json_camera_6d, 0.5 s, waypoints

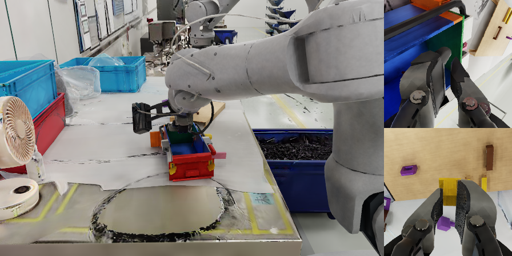R 31 -133 1136, 0 93 38, -53 32 -79, 12. L -35 -12 881, -14 34 93, -13 -94 32, 0. Camera 400, 0 -93 -38
{"right": {"position": [0.031, -0.133, 1.136], "rotation": [0.850, 0.196, -0.490, -0.527, 0.321, -0.787], "gripper": 0.012}, "left": {"position": [-0.035, -0.012, 0.881], "rotation": [-0.981, 0.075, -0.176, -0.129, -0.937, 0.324], "gripper": 0.000}}

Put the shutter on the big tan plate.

{"right": {"position": [0.024, -0.101, 1.121], "rotation": [0.920, 0.141, -0.365, -0.391, 0.349, -0.852], "gripper": 0.000}, "left": {"position": [-0.035, -0.013, 0.881], "rotation": [-0.981, 0.074, -0.177, -0.129, -0.937, 0.323], "gripper": 0.000}}
